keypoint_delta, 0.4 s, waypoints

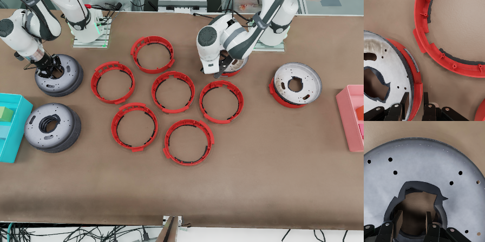R -657 1010 614, 1 100 4, 56 -4 83, 39. L 156 960 623, 19 95 25, -63 31 -71, 25. Camera 1056, 0 95 33, 100 0 0

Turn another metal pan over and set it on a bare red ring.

R554408441524507462583482517 L516367435394487496429515502
